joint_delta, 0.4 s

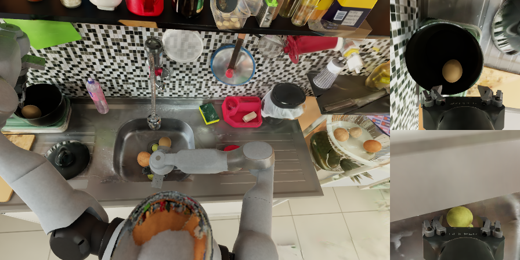R joints 14 89 -80 98 -18 -5 -61, 314 161 26, 8 21 -97, -11 97 21, 74. L joints 105 45 -17 -55 -43 1 75, 404 738 296, -16 30 -94, -89 -45 0, 78. Camera -2 -3 1113, 50 2 -87, 23 -97 11

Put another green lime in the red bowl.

R479497511492480508490501 L500500500500500500500501
